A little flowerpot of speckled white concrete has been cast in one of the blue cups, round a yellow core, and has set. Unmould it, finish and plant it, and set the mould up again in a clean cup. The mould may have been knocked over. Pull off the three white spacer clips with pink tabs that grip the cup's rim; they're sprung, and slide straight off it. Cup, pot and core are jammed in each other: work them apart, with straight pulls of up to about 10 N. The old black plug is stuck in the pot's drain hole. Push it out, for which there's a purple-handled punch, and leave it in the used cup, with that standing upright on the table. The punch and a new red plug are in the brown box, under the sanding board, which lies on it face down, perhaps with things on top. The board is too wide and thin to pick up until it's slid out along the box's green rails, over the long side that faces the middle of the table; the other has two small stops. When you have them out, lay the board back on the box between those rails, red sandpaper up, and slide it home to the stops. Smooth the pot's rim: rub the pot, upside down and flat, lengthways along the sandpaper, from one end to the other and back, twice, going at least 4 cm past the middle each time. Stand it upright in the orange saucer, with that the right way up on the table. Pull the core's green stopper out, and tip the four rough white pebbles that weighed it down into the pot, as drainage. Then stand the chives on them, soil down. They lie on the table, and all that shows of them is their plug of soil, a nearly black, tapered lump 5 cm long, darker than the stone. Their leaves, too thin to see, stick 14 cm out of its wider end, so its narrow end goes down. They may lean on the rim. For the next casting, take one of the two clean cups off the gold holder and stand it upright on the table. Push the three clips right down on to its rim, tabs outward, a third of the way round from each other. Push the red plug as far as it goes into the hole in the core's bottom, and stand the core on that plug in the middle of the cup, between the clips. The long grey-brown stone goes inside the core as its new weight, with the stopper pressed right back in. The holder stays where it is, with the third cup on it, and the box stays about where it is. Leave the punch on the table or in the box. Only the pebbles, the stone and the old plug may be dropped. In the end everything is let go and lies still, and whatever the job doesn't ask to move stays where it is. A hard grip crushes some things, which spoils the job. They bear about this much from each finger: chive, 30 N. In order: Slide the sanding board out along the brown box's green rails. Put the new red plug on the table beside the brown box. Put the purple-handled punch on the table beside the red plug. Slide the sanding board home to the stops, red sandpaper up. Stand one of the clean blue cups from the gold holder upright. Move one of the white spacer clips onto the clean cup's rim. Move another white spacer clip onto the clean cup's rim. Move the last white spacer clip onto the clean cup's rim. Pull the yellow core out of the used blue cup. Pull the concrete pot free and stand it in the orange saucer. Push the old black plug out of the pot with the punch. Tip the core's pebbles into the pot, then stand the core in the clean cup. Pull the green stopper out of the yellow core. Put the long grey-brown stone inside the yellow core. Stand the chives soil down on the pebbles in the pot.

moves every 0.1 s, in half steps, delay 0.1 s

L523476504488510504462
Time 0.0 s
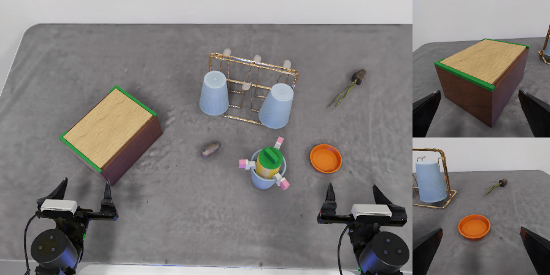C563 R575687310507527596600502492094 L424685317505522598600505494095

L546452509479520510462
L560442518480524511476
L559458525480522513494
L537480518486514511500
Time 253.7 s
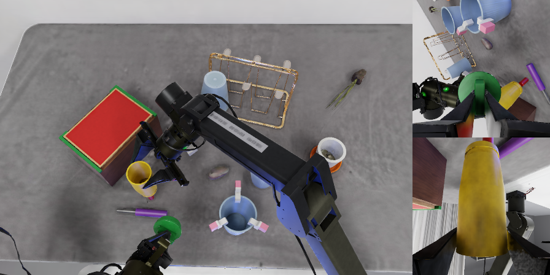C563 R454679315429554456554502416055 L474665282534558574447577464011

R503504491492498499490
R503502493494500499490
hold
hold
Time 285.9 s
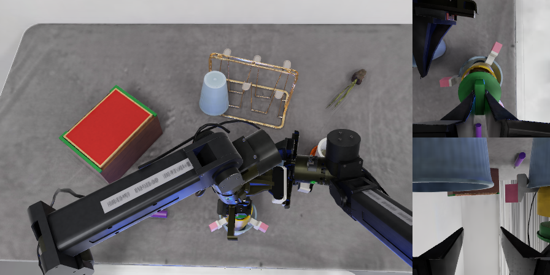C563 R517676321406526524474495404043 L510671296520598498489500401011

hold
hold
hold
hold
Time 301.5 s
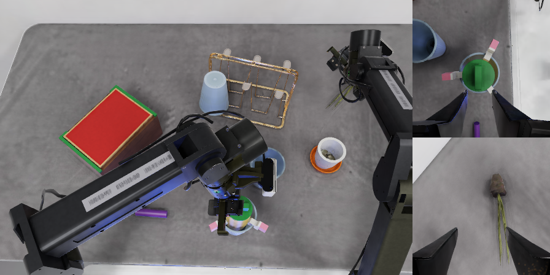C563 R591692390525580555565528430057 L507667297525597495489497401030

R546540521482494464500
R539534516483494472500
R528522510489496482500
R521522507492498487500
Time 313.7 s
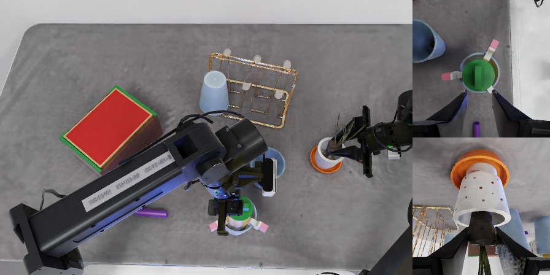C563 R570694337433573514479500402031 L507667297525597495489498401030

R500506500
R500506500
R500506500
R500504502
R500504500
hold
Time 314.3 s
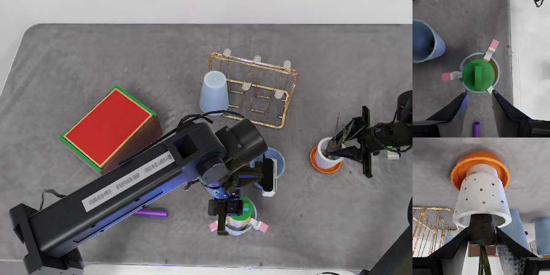C563 R570694337433573514479500402031 L507667297525597495489498401030

hold
hold
hold
R500498500500500500514
R500496500500500500512
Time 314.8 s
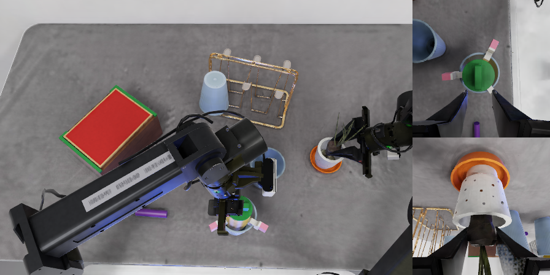C563 R570694337433573514479500402033 L507667297525597495489498401030

R500498498500500500507
R500498498
R513484496
R529468493
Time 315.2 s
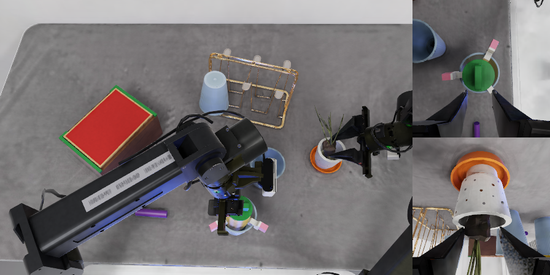C563 R570694337433573514480500402042 L507667297525597495489498401030

R547462488
R556466485
R560474480
R556482481
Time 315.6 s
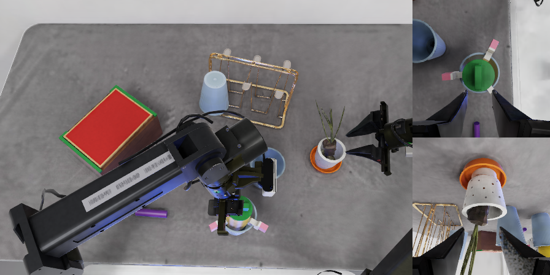C563 R581687336433573516478501402042 L507667297525597495489498401030

R545488480
R526492486
R522492488
R523492490
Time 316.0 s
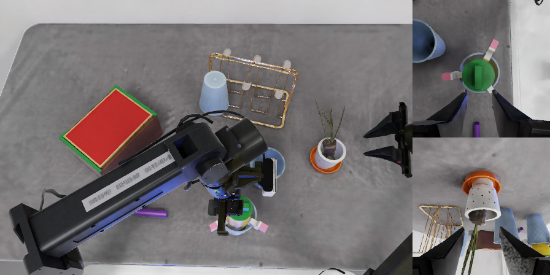C563 R587685334433572515479501402042 L507667297525597495489498401030

R525494490
R521496490
R517496491
R515496491
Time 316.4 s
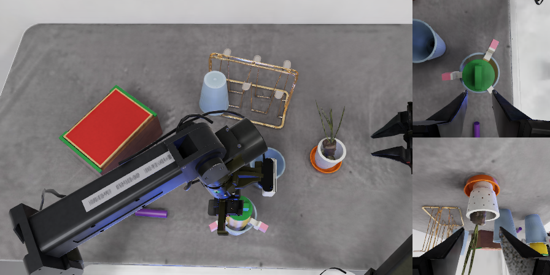C563 R591684333433572515479501402042 L507667297525597495489498401030

R517494491
R517494491
R513496492
R507500493
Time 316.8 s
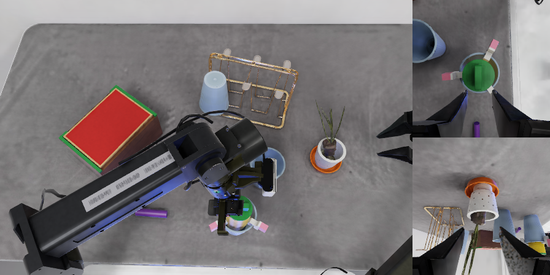C563 R594683333433573515479501402042 L507667297525597495489498401030

R503500495
R501500496
R501500496
R501500496
R501498496
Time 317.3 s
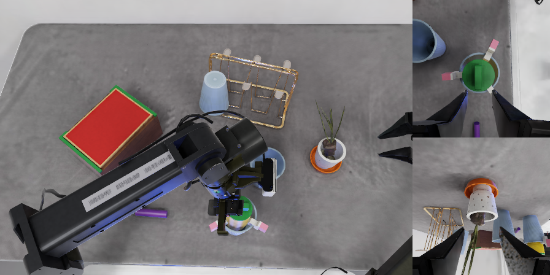C563 R594683332433573515479501402042 L507667297525597495489498401030

hold
hold
hold
hold
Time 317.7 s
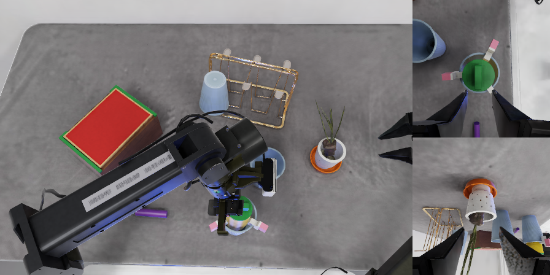C563 R594683332433573514479500402042 L507667297525597495489498401030

hold
hold
hold
hold
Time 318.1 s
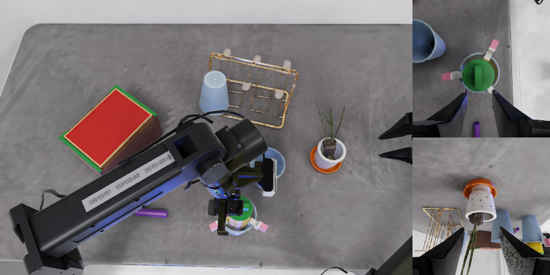C563 R594683332433573514479500402042 L507667297525597495489498401030

hold
hold
hold
hold
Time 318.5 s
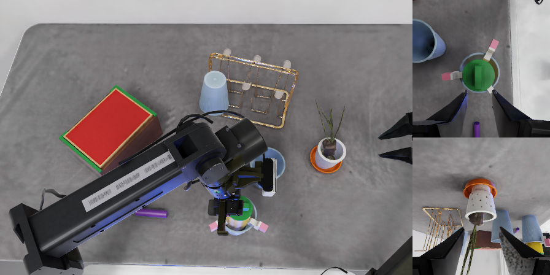C563 R594683332433573514479500402042 L507667297525597495489498401030

hold
hold
hold
hold
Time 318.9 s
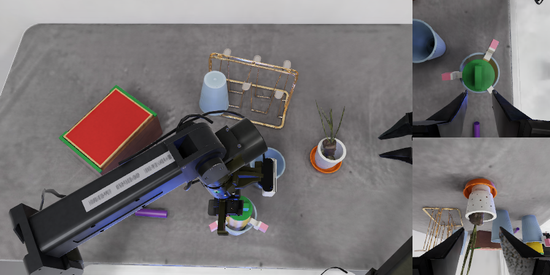C563 R594683332433573514479500402042 L507667297525597495489498401030

done
